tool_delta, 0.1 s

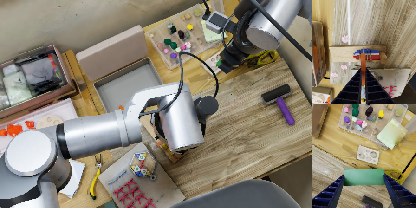R 201 840 330, -17 98 12, 59 0 81, 80. L 31 870 108, 0 100 0, 62 0 -78, 9. Camera 957, 0 97 22, 100 0 0

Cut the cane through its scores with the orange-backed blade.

R500500500500500500486 L501500502500500500491
